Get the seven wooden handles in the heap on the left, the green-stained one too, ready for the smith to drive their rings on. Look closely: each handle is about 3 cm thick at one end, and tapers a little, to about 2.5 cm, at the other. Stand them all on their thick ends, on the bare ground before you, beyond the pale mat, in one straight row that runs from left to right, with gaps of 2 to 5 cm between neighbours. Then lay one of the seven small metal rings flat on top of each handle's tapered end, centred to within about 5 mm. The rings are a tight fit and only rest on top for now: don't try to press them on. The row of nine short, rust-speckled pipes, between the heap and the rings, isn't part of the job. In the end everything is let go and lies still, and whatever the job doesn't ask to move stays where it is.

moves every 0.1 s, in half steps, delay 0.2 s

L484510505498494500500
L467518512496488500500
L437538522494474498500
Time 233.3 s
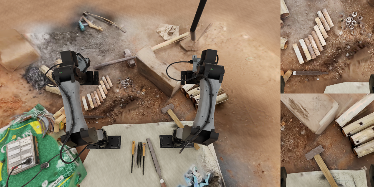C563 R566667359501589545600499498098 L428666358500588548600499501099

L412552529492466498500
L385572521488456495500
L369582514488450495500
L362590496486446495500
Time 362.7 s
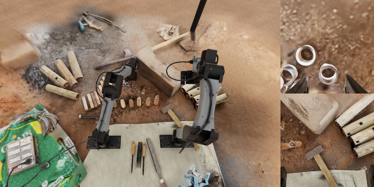C563 R566667359501589545600499499098 L477760418497596529600501509043

L510512501
L512512503
L510508501
L512500505
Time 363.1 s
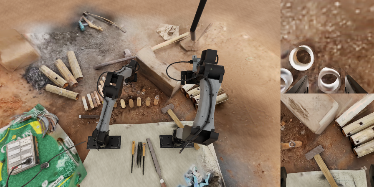C563 R566667359501589545600499499098 L477764417496596528600501509043

L512492507
L512492507
L512492507
L512492507
L510492507
L508492506
L506492506
L506494506
L506494504
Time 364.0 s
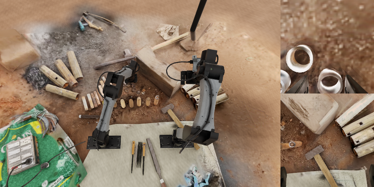C563 R566667359501589545600499499098 L477764418496596528600501509043

L504496502
hold
hold
hold
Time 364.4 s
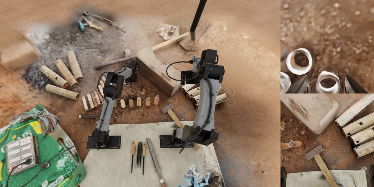C563 R566667359501589545600499499098 L478764418497596529600501509043

L502500498500502500476
L500500498500500500476
L500500498500500500489
L500500498500500500494
L500500498500500500494
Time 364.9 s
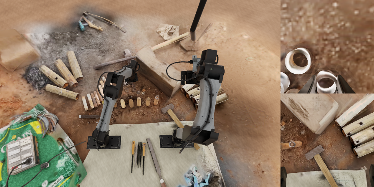C563 R566667359501589545600499499098 L478764418497596529600501508025

L500500498500500500494
L502482506500500500504
L503464516
L505432518
L507408516
L521400489502512500500
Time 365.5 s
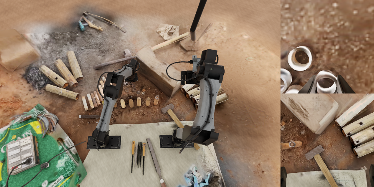C563 R566667359501589545600499499098 L478760419496596528600501508025

L537384476506522498500
L569364452510540495500
L585360423508554494500
L589380393504564496500
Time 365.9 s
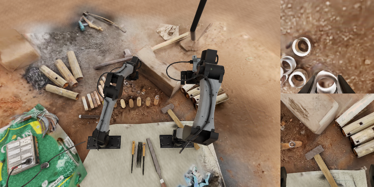C563 R566667359501589545600499499098 L482750414497597525600503501025

L585402379500568496500
L578422370500570496500
L572428368500572496500
L564438368502570494500
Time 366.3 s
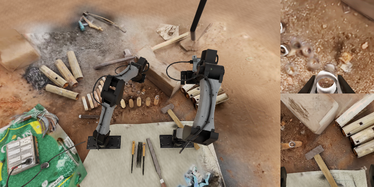C563 R566667359501589545600499499098 L497736396505597525595503468025

L562444371502568492500
L551464385502556492500
L546480401502544492500
L534496430502528494500
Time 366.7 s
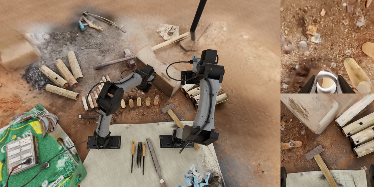C563 R566667359501589545600499499098 L507730375513597521579502438025

L527500452500516494500
L514492475502508494500
L507486486502504494500
L502482492502502494500
